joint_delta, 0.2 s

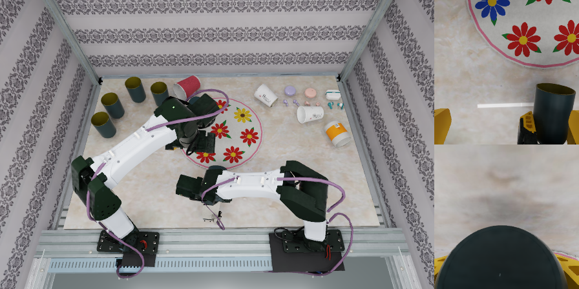R joints 73 109 74 -52 26 -100, 169 15 61, 44 -6 -90, 12 99 -1, 67. L joints -44 95 96 -80 -12 -41, 256 88 215, 27 2 -96, -6 -100 -3, 92. Camera -162 -1 955, 50 1 -87, 0 -100 -1

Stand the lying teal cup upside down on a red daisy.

R499475513473494500493 L500500500500500500501
